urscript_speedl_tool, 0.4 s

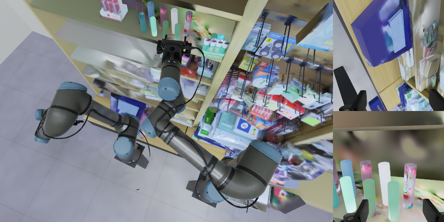R 41 612 596, 13 17 98, 99 -1 -13, 79. L -628 1289 469, 58 77 26, 45 -57 69, 88. Camera 1875, 0 93 37, 100 0 0

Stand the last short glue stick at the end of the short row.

speedl(in_tool([0.007, 0.000, -0.015, -0.01, -0.15, 0.01]), a=5) # right
rq_move(0) # right
speedl(in_tool([0.000, 0.000, 0.000, 0.00, 0.00, 0.00]), a=5) # left
rq_move(0) # left
